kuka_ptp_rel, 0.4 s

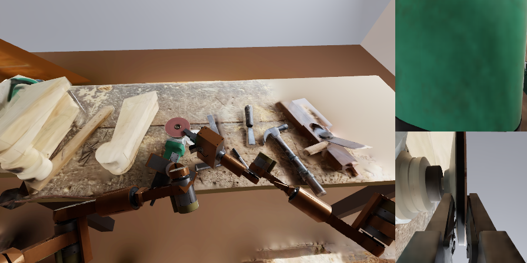R joints 147 -79 -129 -79 0 5 -58, 687 43 109, 65 76 1, -1 0 100, 4. L joints 30 100 -32 -89 5 118 -51, 578 116 36, 47 25 -85, -24 -89 -40, 67. Base. Camera 256 1 682, 61 0 -79, 0 -100 0

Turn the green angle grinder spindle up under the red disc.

R: PTP_REL {A1 -0.06, A2 0.03, A3 -0.06, A4 -0.04, A5 0.03, A6 -0.23, A7 0.30}
R: GRIP(21.9)
L: PTP_REL {A1 -0.21, A2 0.00, A3 -0.08, A4 -0.14, A5 0.32, A6 -0.03, A7 -0.72}
L: GRIP(84.0)
